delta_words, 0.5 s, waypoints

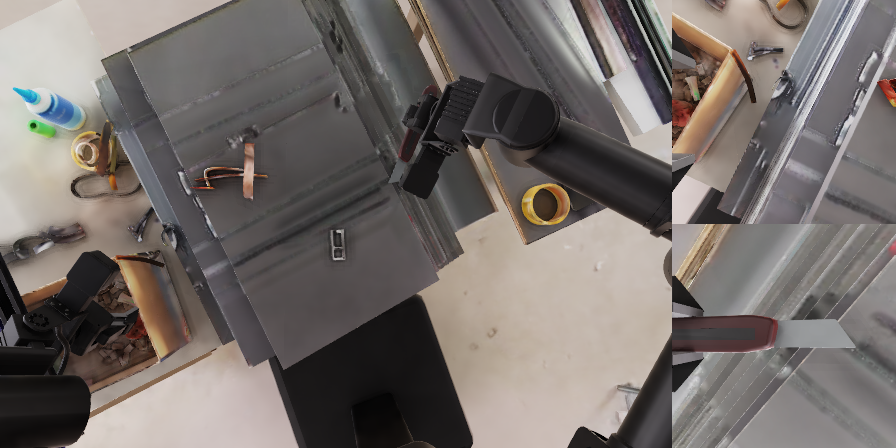R 177 868 215, -9 98 19, -91 -16 39, 26. L -340 807 -98, 13 98 16, 80 0 -60, 63. Camera 1133, 3 100 4, 100 -3 0

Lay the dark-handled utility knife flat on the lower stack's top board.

R right 261 down 45 away 47 tipnear 1 cw 37 tipright 3 close 16 L right 0 open 1
